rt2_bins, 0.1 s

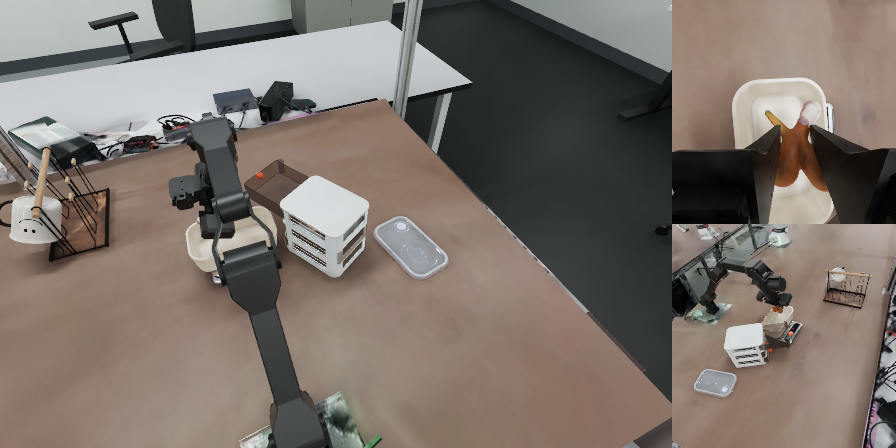R 487 44 145, 16 33 -93, 98 -11 14, 24. Camera -120 -1 736, 62 -26 -74, -39 -92 0

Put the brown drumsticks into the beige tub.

0 129 129 124 129 129 131 201
